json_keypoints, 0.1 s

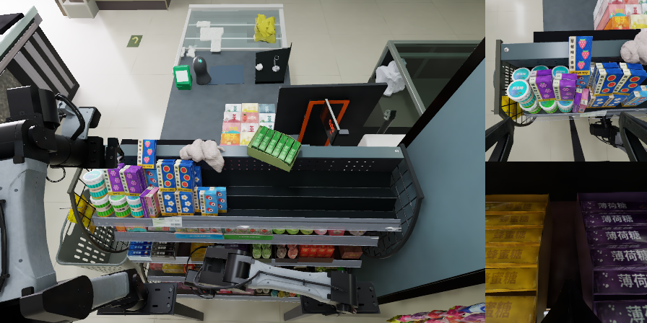R 197 86 -312, 76 -5 -65, -5 -100 2, 0. L 277 323 312, 51 -1 -86, -2 -100 0, 98. Camera -80 -27 825, 54 1 -84, -1 -100 -2
{"right": {"points": [105.8, 92.6, -234.9, 197.8, 96.4, -312.5, 196.8, 76.5, -312.1]}, "left": {"points": [216.6, 324.1, 415.5, 276.2, 263.8, 312.2, 278.5, 381.5, 311.9]}}

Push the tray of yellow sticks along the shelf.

{"right": {"points": [129.6, 96.4, -241.9, 220.5, 105.2, -320.3, 220.2, 85.2, -320.3]}, "left": {"points": [216.7, 324.0, 415.7, 276.3, 263.5, 312.3, 278.6, 381.6, 312.1]}}
